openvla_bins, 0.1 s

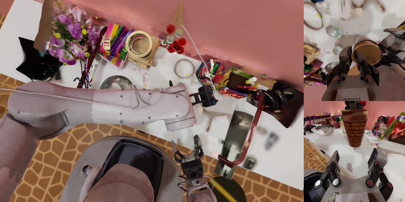R 126 145 791, -24 -96 14, 97 -24 3, 89. L 99 31 739, 16 5 99, 29 95 -10, 4. Camera 855, 0 -11 -99

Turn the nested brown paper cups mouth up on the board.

128 128 128 128 128 128 182 128 128 131 129 128 128 0
